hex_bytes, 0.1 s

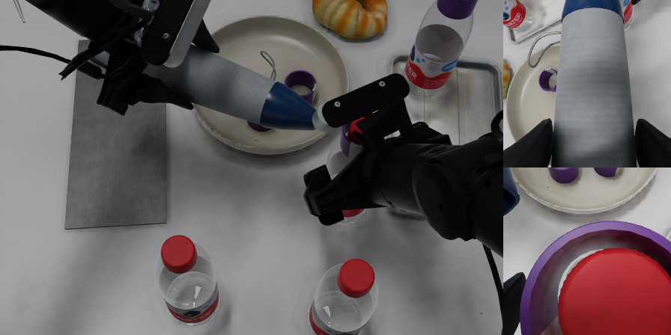R 105 579 292, -23 84 48, 90 0 44, 84. L -59 506 363, 54 84 7, -40 33 -86, 54. Camera 688, 0 89 45, 100 0 0

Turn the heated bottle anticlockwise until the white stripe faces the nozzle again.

80D8027FD73A814900265800800800800800800B3E
